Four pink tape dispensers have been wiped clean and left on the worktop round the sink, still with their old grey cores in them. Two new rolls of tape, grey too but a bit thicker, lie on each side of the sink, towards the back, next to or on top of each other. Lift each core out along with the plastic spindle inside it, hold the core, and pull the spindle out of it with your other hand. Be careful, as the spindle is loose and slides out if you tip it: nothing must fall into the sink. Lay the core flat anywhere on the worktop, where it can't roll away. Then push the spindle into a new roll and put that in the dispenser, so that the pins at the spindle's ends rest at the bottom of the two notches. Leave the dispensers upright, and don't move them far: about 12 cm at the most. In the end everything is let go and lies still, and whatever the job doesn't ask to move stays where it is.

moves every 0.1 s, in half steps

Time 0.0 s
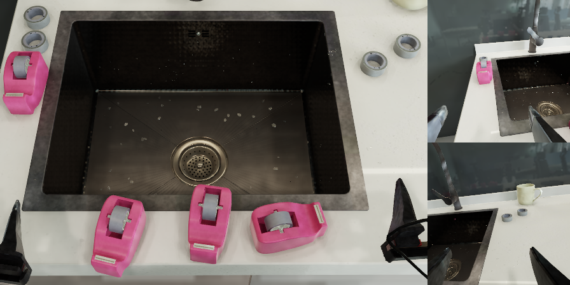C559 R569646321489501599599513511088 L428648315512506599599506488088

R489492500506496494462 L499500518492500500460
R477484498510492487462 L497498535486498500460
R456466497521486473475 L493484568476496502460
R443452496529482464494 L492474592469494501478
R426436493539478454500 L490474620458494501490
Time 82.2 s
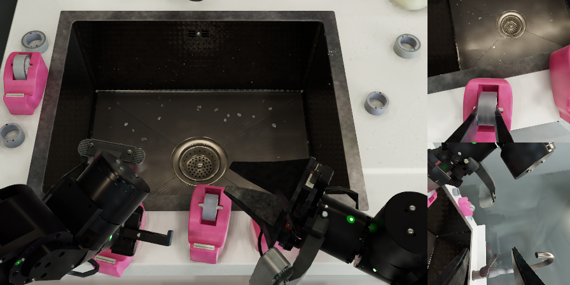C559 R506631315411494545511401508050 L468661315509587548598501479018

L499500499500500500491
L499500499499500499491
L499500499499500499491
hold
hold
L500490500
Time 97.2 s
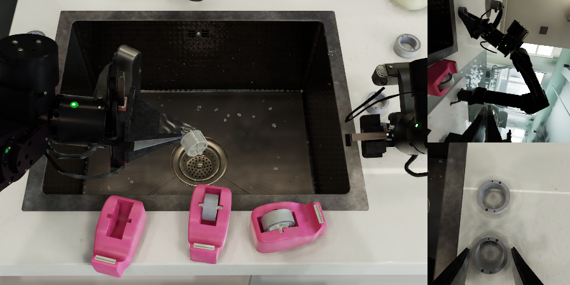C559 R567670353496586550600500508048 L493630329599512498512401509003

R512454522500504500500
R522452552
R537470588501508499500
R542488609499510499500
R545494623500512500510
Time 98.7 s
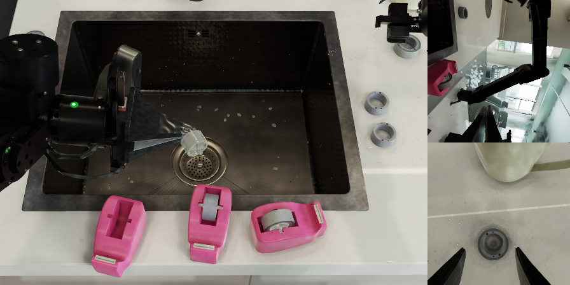C559 R584662397504585552600499494057 L493630329599512498512401509003

hold
hold
R499510504499502501500
R499522507497502500500
R500540508
R503548508497500500500
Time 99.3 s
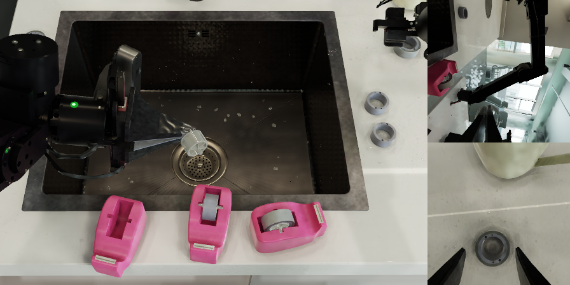C559 R584667398504586551600499494057 L493630329599512498512401509003

R502540510
R500532506
R500514506
R500506503
R500502503
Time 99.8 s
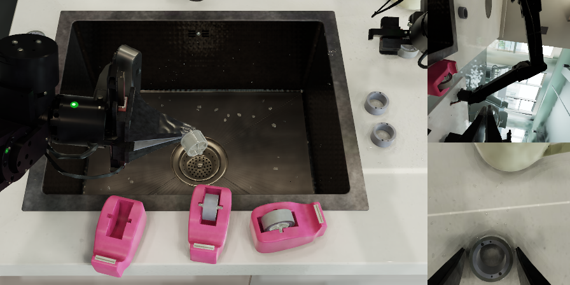C559 R584672399504586550600499494057 L493630329599512498512401509003

hold
hold
R500500503501500499474
R500500500500500500474
R500500500500500500485
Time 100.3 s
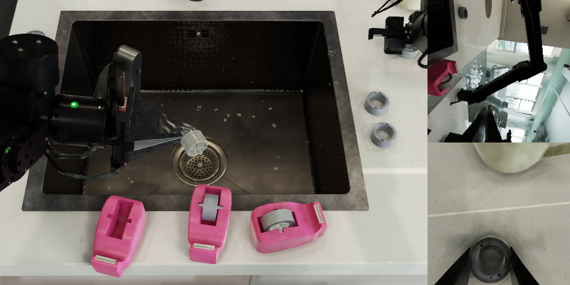C559 R584671399504586551600499494042 L493630329599512498512401509003

R500502500500500500490
R500502500500500500490
R500500500500500500490
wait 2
R500486497503500500490
R501470496
R498436490508500500490
R497404486516498498490
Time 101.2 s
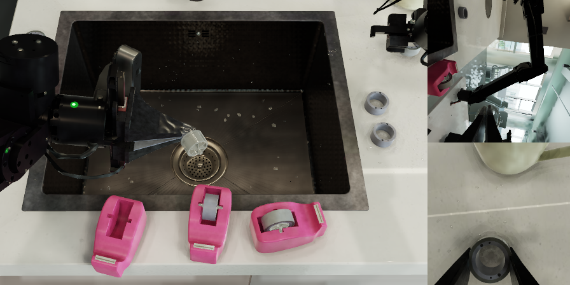C559 R584666398504585553600499493042 L493630329599512498512401509003

R475390457531484491490
R452400426539470482490
R430410411549458475490
R422414411556452473490
R423418410557452472490
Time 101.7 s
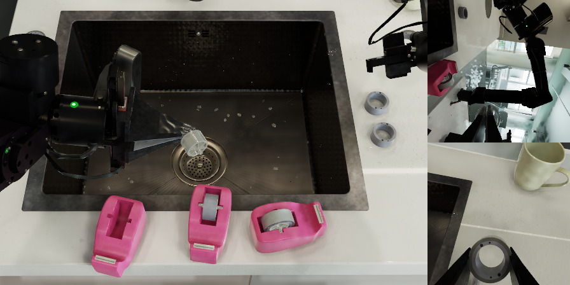C559 R571647377497565576597484517042 L493630329599512498512401509003

R420420407557450472490
R416422406557448472490
R413428403559448470490
R409438402560446469490
R407444403560446469490
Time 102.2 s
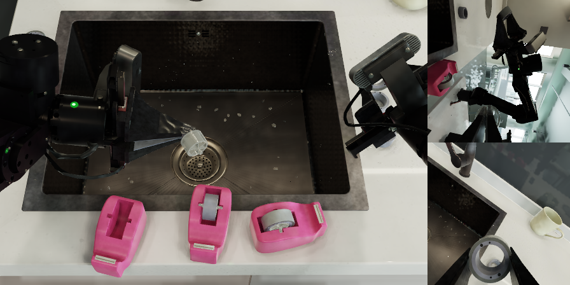C559 R552634353473531591577451540042 L493630329599512498512401509003

R403452407560446469490
R402460409560446469490
R400472410562446467490
R400478413562446467490
R398484416562446467490
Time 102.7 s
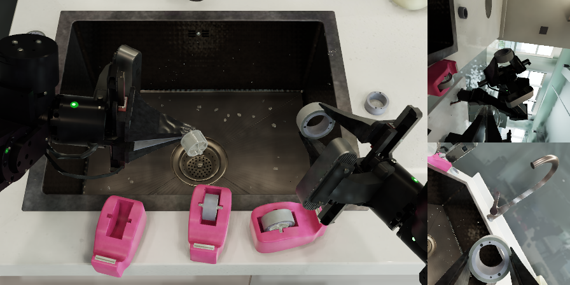C559 R528630332438505578542417538042 L493630329599512498512401509003

R396488417562446470490
R396492420560448472490
R395492425560450472490
R406490454546462481490
R415486485531476488490
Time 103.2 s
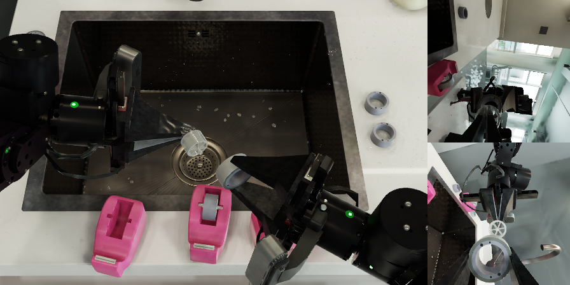C559 R504631317413497549512402514042 L493630329599512498512401509003

R441482507518490495490
R461484512510498501490
R482488510
R493488504
R499488501
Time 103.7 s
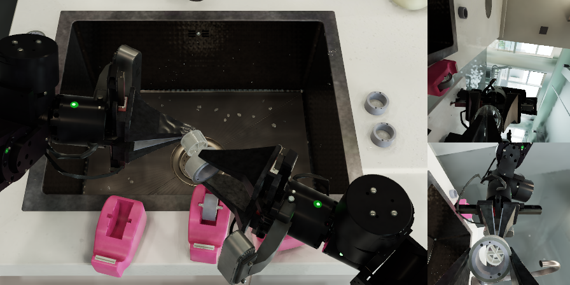C559 R497630319411496546510401509042 L493630329599512498512401509003

R500490500
R500490500
R500490500
R500492500
R500494500
hold
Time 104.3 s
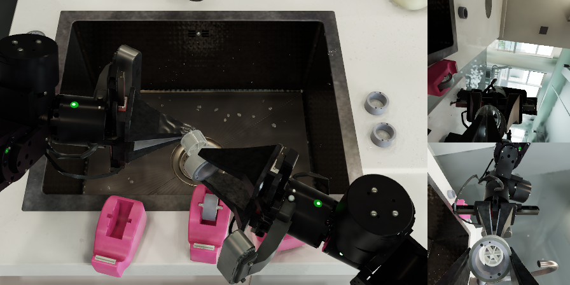C559 R497629319411494546511401508042 L493630329599512498512401509003

hold
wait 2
L496498493500492500498
L491496486500484500498
L496494490501484499498
L503492497503492500498
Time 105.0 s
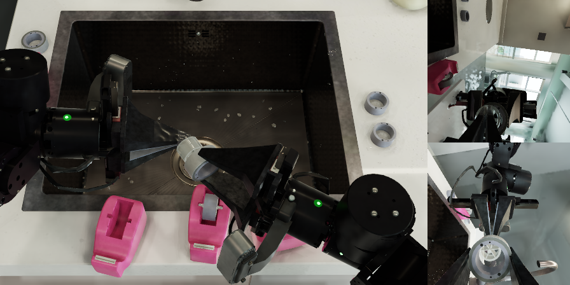C559 R497629319411494546511401508042 L492630327599512504512401511003

L506496497
L506496494
L506494494
L506498494
L508498491
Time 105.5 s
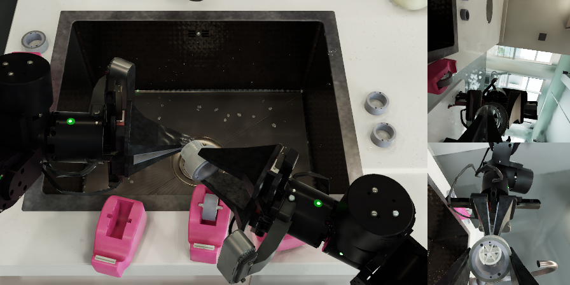C559 R497629319411494546511401508042 L493630325599513505512401511003

L511496486
L514494480
L516494474
L515496473500506497498
L514496474498510496498
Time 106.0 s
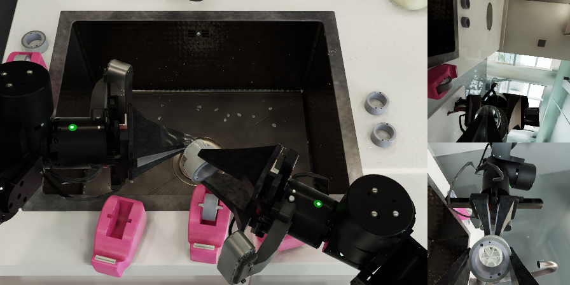C559 R497629318411494545511401508042 L494630326599513511512401509003

L512496473497512497498
L512496473497512497498
L512498473497512497498
L512498473497512497498
L512498473497514497498
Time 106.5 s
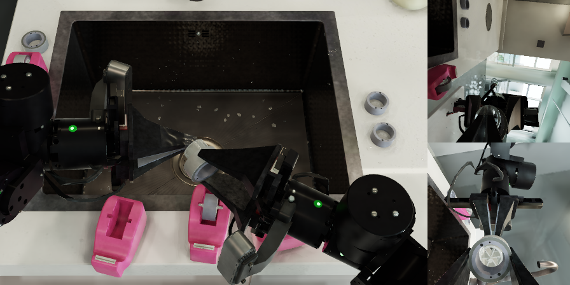C559 R497629318411494545511401508042 L494630325599513511512401509003

L512498473496514499498
L507498481496514499498
L501498490497514497498
L496498496499514499498
L492498506499510499498
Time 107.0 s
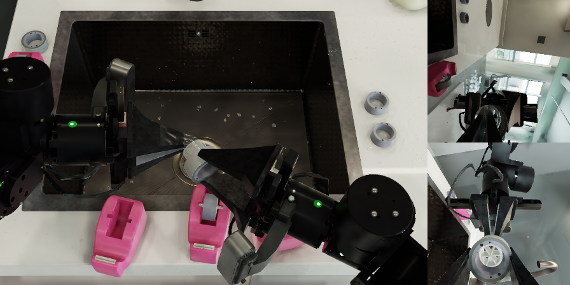C559 R497628319411494546511401508042 L493630325599512506512401511003

L490500516
L492502523
L496500516
L499498504
hold
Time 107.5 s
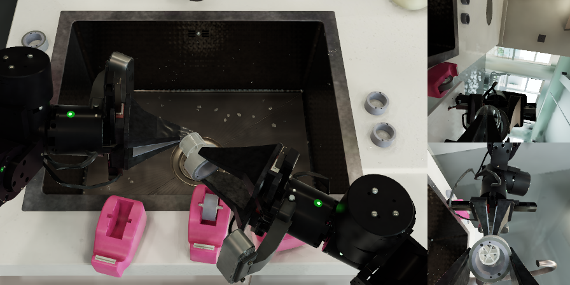C559 R497628319412494546511401508042 L492630328599512504512401511003

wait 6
L498494496
L497490492
L500490492
L503496491
L505502491
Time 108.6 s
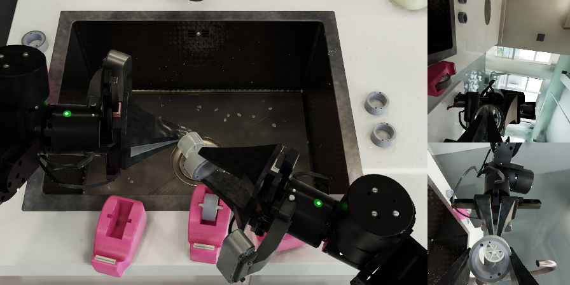C559 R497628319412494546511401508042 L492629327599512504511401510003

L505504491
L507502493
L506500494
L508500488
L511500486
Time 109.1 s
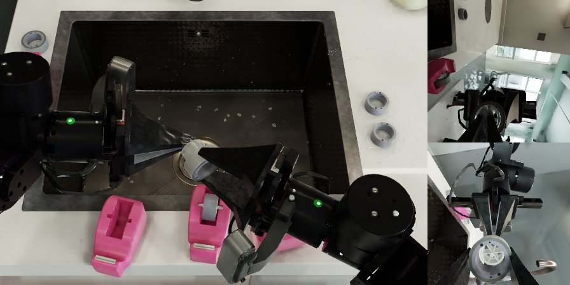C559 R497628319411494546511401508042 L494629324599512504512401510003

L514500483
L512500484
L508500491
hold
hold
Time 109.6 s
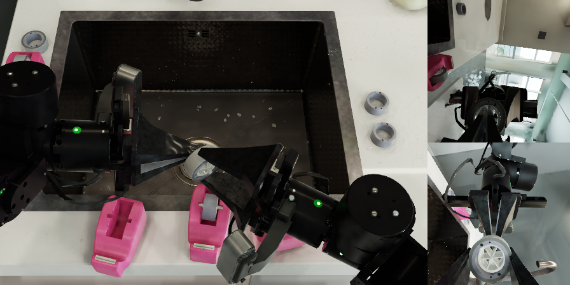C559 R497628319411494546511401508042 L495629322599512504512401511003

hold
L500500503500496500514
L501500501500498500514
L500500500500498500510
hold
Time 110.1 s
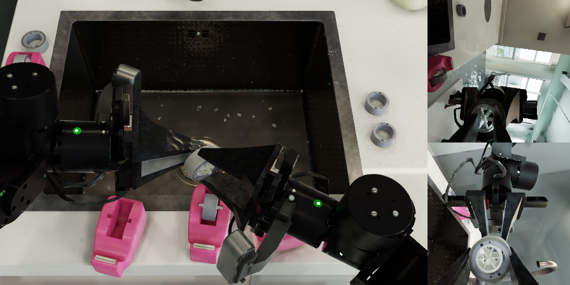C559 R497628319411494546511401508042 L495629322599512505512401511015

hold
hold
hold
L483498500
L469498501
L464496494523502511520
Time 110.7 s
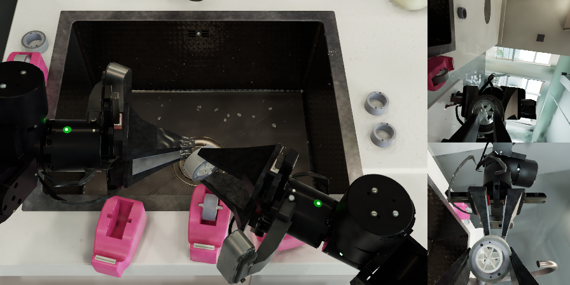C559 R497628319411494546511401508042 L492628322599513507512401509019

L469498487544504523520
L481496482567504534512
L491502483580502541500
L498506484584502545500
L501504484584502545500
